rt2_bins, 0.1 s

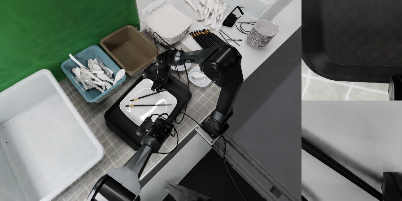R 311 -250 24, -3 11 -99, 18 -98 -12, 22. L 115 -63 29, 1 -1 -100, 18 -98 1, 0. Camera 34 60 774, 31 -28 -91, -66 -75 0

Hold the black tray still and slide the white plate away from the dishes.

0 126 134 128 128 128 128 198 128 128 128 128 128 128 255
